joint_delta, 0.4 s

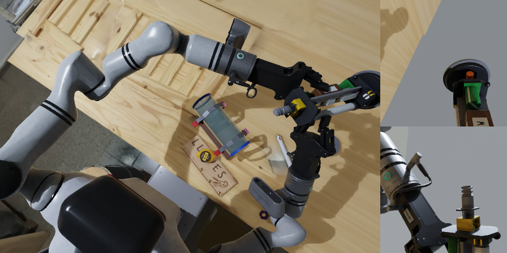R joints 6 129 -60 -80 -40 -68 2, 419 -228 366, 66 39 64, -25 -69 68, 21. L joints -76 -98 102 54 62 43 -234, 466 -193 371, 21 -97 -13, 38 -4 92, 30. Camera 228 -95 763, 11 19 -97, 54 -84 -10

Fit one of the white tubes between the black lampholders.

R500498499500499494500499 L501501499501500499499470
